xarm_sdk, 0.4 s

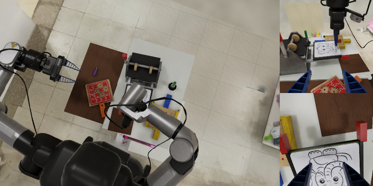R 338 -33 116, 0 0 -100, -5 100 0, 48. L 349 266 237, 8 -97 -21, -100 -9 0, 49. Camera 228 -119 1245, 16 8 -98, 41 -91 0
right.set_servo_cartesian([338.5, -33.3, 115.8, 179.8, 0.0, -177.1])
right.set_gripper_position(398)
left.set_servo_cartesian([348.7, 266.3, 236.9, -179.4, -77.7, -85.7])
left.set_gripper_position(404)

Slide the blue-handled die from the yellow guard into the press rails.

right.set_servo_cartesian([359.6, -81.5, 116.5, 180.0, -0.1, -185.2])
right.set_gripper_position(396)
left.set_servo_cartesian([348.9, 266.1, 237.0, -178.9, -77.8, -86.2])
left.set_gripper_position(414)
